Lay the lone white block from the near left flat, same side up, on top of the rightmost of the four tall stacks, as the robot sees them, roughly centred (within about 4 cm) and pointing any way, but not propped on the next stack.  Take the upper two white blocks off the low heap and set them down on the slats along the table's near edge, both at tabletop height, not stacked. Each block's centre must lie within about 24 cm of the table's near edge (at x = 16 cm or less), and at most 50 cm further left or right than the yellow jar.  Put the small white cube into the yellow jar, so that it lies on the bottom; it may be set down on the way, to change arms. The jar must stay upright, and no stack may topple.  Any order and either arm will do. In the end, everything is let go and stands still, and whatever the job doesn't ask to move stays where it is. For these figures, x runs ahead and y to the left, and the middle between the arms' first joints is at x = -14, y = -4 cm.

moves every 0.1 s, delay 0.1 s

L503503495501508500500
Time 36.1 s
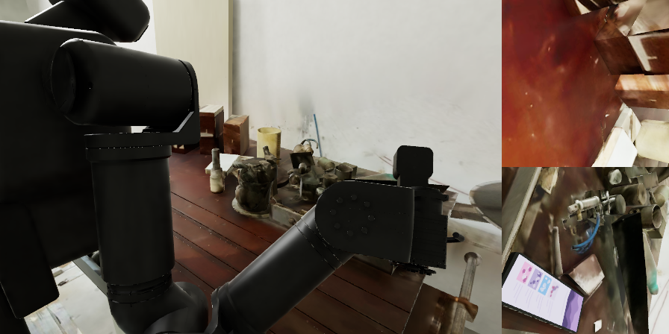C523 R567591372526558577595499468095e475584313 L397593516571558539548500412095e340579414

L506506490502516500500
L504509488502519501500
L504509488502519501500
L505510487501519500500
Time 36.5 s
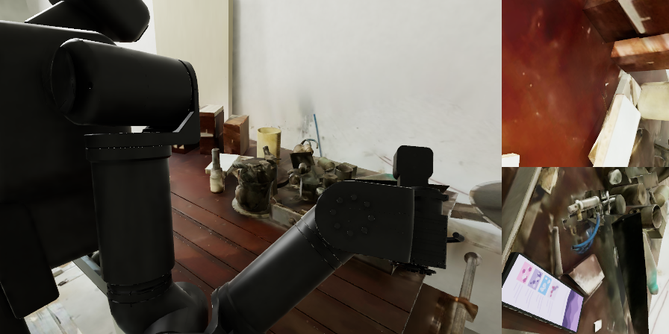C523 R567591372526558577595499468095e475584313 L399594513578557527531503405095e337577415

L505511487501519500500
L505510488502519501500
L506509488502519500500
L507508488502519500500
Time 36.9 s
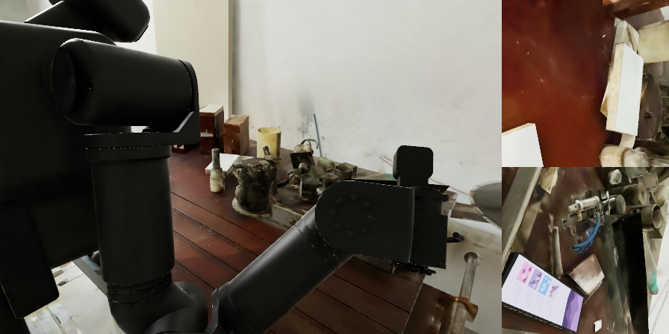C523 R567591372526558577595499468095e475584313 L402598506582556503500506400095e333573421

L507508489502518500500e489485522
L507507489502519500500e488482525
L504510487501520502500
L505510487501519501500
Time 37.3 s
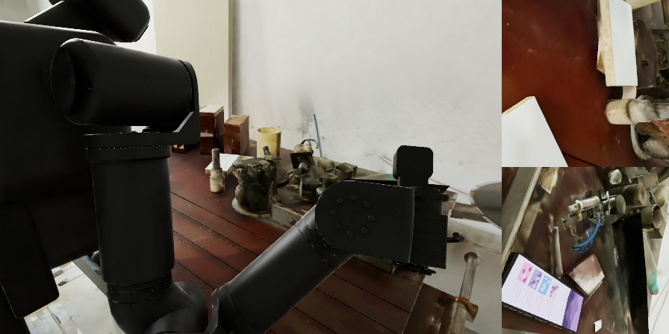C523 R567591372526558577595499468095e475584313 L404600502581556486476510403095e330569428

L507507489502519500500
L508507489502519500500e498481530
L508506490503519499500e498478532
L504510488503520501500
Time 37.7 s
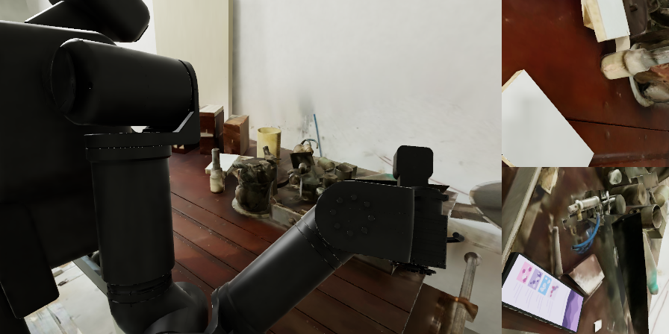C523 R567591372526558577595499468095e475584313 L407603496573557463448513416095e331564440

L506510487502520501500
L508506490502519500500e516491527
L508505491502519500500e516490527
L505507490503519501500
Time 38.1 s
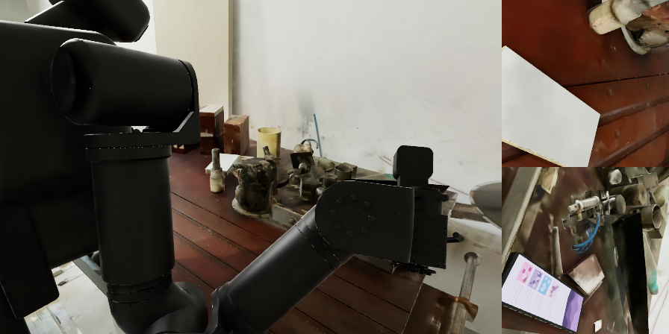C523 R567591372526558577595499468095e475584313 L409607491560559446426515434095e336560450

L508506489503519500500
L507503495501511499500e509485520
L503504496501510501500e509485519
L502505494502512501500
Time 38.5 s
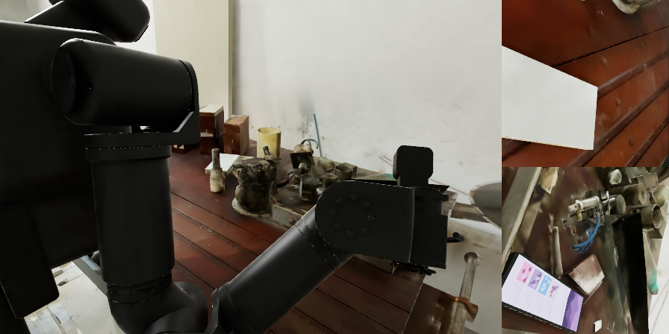C523 R567591372526558577595499468095e475584313 L412609487549560436415517451095e342556458

L504504493502512500500
L502502497501507500500
L501502498501506501500
L501502497501507501500e509490511
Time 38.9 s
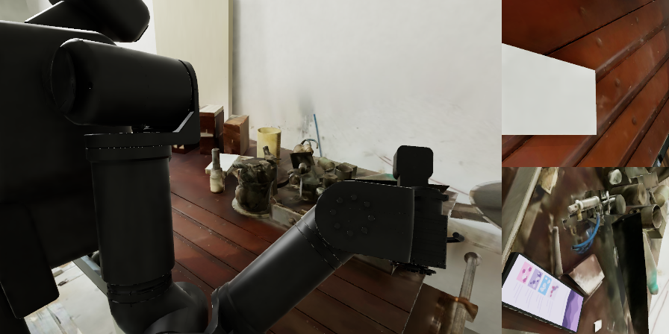C523 R567591372526558577595499468095e475584313 L412611484538561431408517464095e347553464

L502502497501507500500
L502502498501507500500
L502502497501507500500
L502502498501506501500
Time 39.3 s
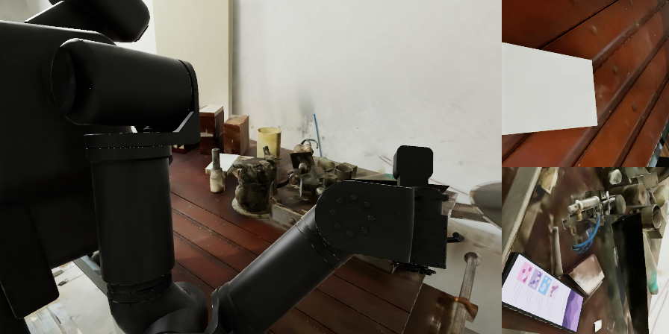C523 R567591372526558577595499468095e475584313 L413612483531562428405518474095e350550467

hold
hold
hold
hold
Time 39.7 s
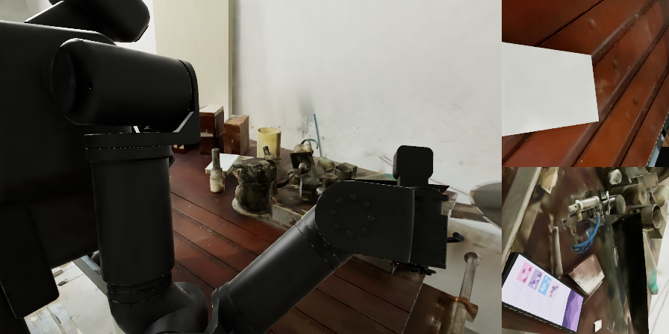C523 R567591372526558577595499468095e475584313 L413612482528563427404517478095e352549469

L501505494500499500500
L502510488
L498514489
L498515495
L503511499e508499504
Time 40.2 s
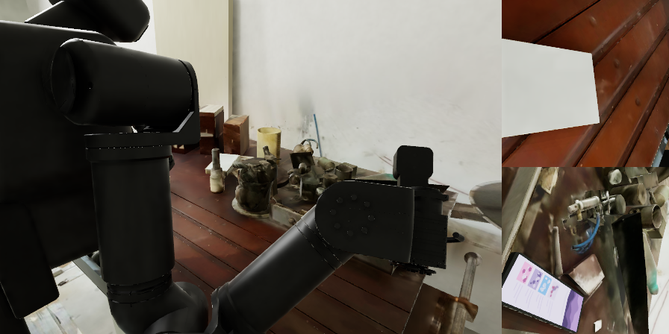C523 R567591372526558577595499468095e475584313 L414616480529563428404518477095e351549468

L506507500e508496506
L505503503
L506501503
L503503501499499504500
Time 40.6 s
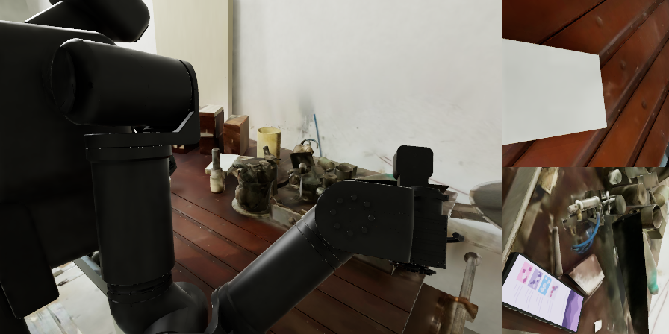C523 R567591372526558577595499468095e475584313 L416618480529563428404517477095e355549470

L500506500498499509500
L499507499497500512500
L500507499497501512500e513494508
L501504500499501506481e509493506
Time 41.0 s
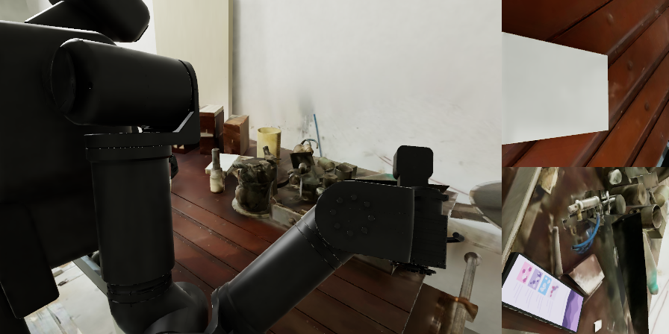C523 R567591372526558577595499468095e475584313 L416621480522563426403504475095e357549470

L499501502500501502481
L499500501500500500484
L500500500500500500485
L500500500500500501485
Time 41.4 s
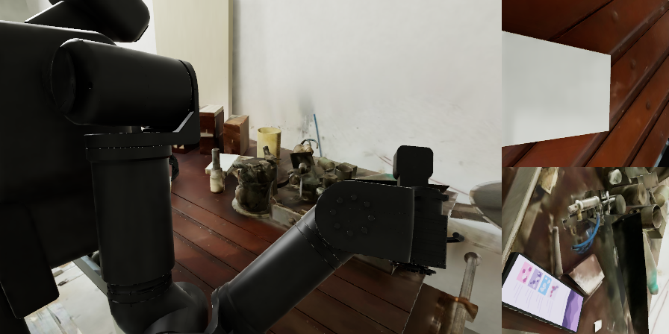C523 R567591372526558577595499468095e475584313 L416621480519564425403501476092e359548472

L501491501
L501482502
L505472506
L508467508
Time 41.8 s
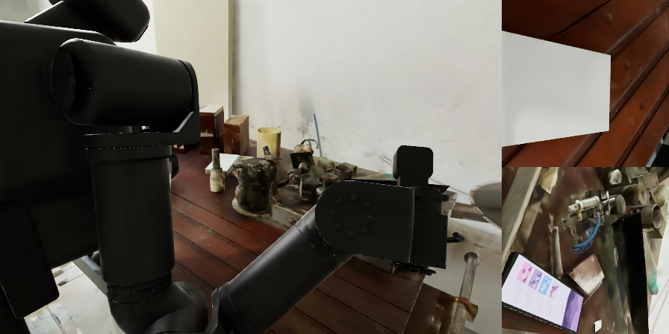C523 R567591372526558577595499468095e475584313 L416617480518564425403499476092e358546472

L507477507
L504490504
hold
hold
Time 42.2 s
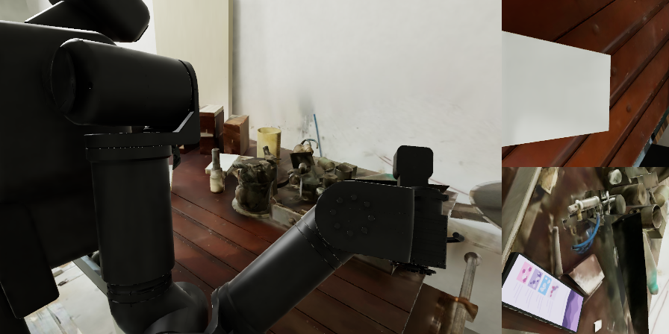C523 R567591372526558577595499468095e475584313 L418610482518564425403499476092e355542474

hold
L508490508500491499490
L515481517500483499490
L515476522501481500490
L517476520501481500490
L517476519501481499490
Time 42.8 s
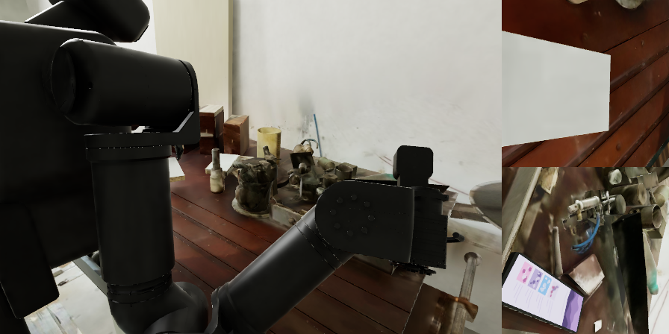C523 R567591372526558577595499468095e475584313 L423604488535564431411499454092e350537473

L516476520500482499490
L516476520500482500490
L517476520501481500490
L517475520501481499490
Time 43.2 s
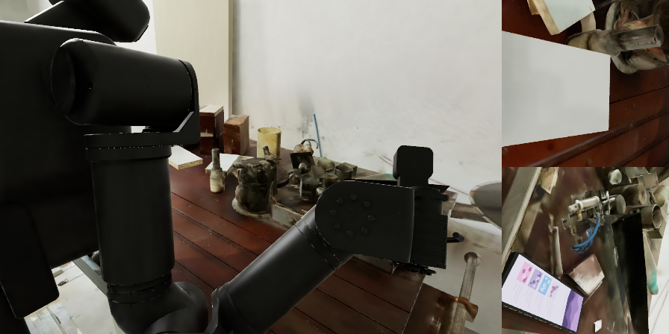C523 R567591372526558577595499468095e475584313 L429597496550564442425499434092e343531472

L516475519501481499490
L516476519500482500490
L517475519500482500490
L518475520501481499490
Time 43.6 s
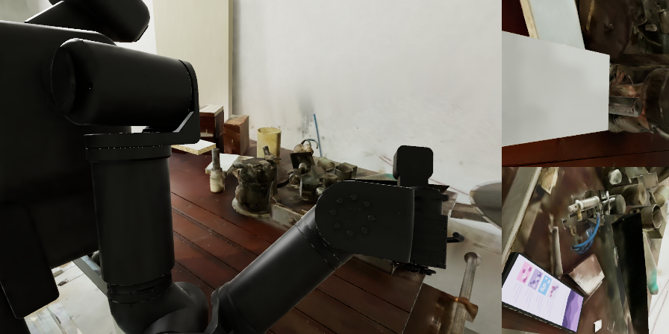C523 R567591372526558577595499468095e475584313 L437587505566564461449499414092e337525470

L517474519501482499490
L516475519501482500490
L517474519501482499490
L517474519501482499490
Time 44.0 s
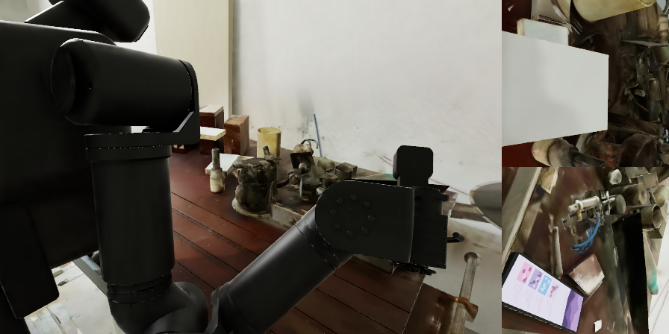C523 R567591372526558577595499468095e475584313 L444578513574564481476499403092e334521469

L517476520501481500490
L518476520501482499490
L520475518501483499490
L519477519501482499490
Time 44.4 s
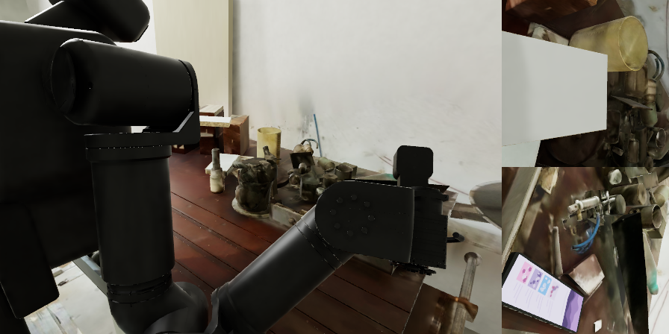C523 R567591372526558577595499468095e475584313 L450571522576565502504499400092e335519470

L520477519501482499490
L518479519501482499490
L519480520501482499490
L518482521501481499490e525513511
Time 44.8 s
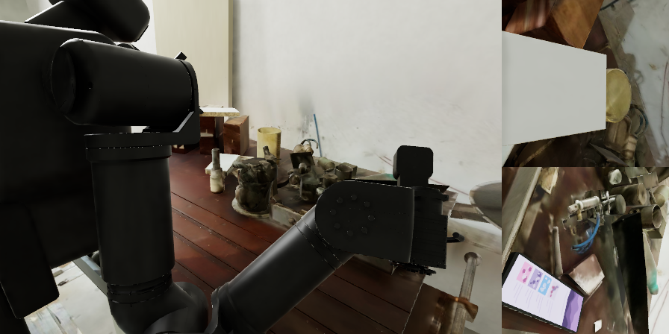C523 R567591372526558577595499468095e475584313 L456564530572565523531500405092e342520473

L519483521501481499490e529515511
L519487519500481498490
L517490519500482499490
L517491520500482499490
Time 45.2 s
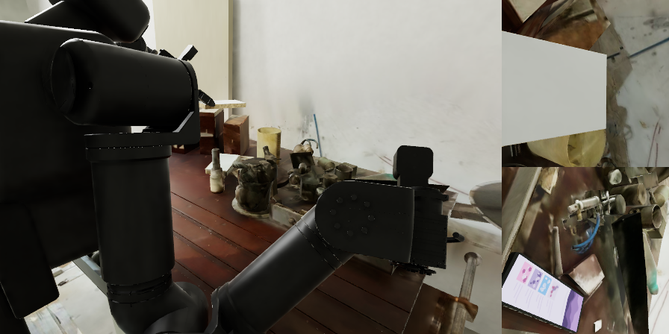C523 R567591372526558577595499468095e475584313 L463559538562565544557501418092e353525477

L518491521500481499490
L519495520500481499490
L519499519500481499490
L518506519500481499490
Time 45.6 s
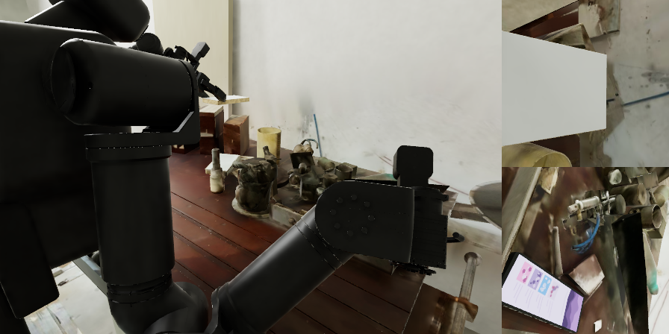C523 R567591372526558577595499468095e475584313 L468557546550564558575501434092e364528480

L518509519500481499490
L517515519500481500490e542516496
L517519518499481500490e544515494
L518525517498481499490
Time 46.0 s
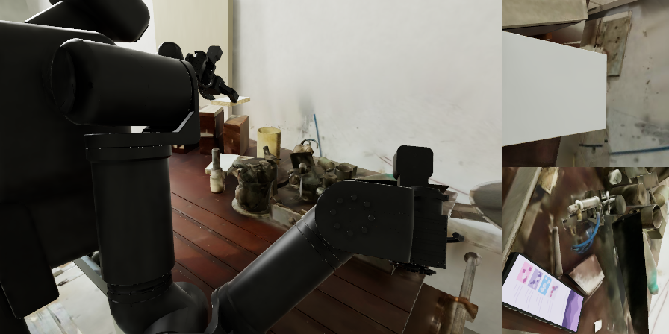C523 R567591372526558577595499468095e475584313 L475561555530564571592501461092e382533480

L516526518499481499490
L516525518500481500490
L516524518500481500490
L514526515500483501490
